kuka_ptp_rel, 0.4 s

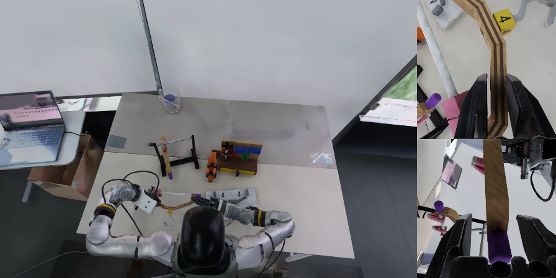R joints -48 -57 84 -28 -61 12 -25, 211 52 158, 28 95 9, -34 1 94, 40. L joints -91 108 -105 -5 -33 -46 -64, 186 196 155, 1 -58 -82, -83 45 -33, 14. Camera -90 -17 1136, 51 2 -86, 4 -100 0

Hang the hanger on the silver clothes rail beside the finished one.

R: PTP_REL {A1 2.54, A2 5.31, A3 1.71, A4 -0.25, A5 -4.98, A6 4.60, A7 4.13}
L: GRIP(0.0)
